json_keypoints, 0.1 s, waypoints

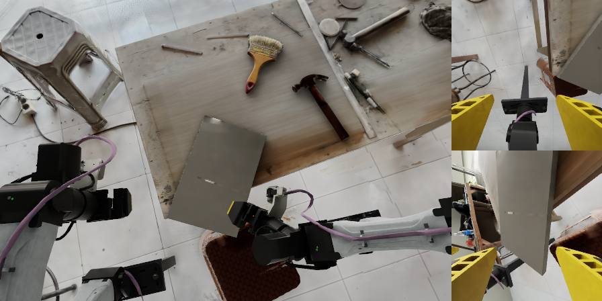R 109 -41 65, 58 47 -67, -31 -63 -72, 88. L 184 288 165, 7 0 -100, -9 -100 0, 94. Camera 62 22 817, 28 -6 -96, -21 -98 0
{"right": {"points": [40.2, -97.5, 144.5, 126.2, -7.0, 103.2, 92.8, -74.5, 26.2]}, "left": {"points": [175.8, 287.9, 284.9, 178.7, 230.7, 165.0, 188.9, 344.7, 165.5]}}

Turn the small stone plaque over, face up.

{"right": {"points": [25.6, -79.8, 112.0, 118.3, 6.4, 83.9, 86.7, -41.7, 4.2]}, "left": {"points": [174.5, 289.0, 284.8, 178.8, 230.7, 165.4, 188.7, 344.7, 164.9]}}
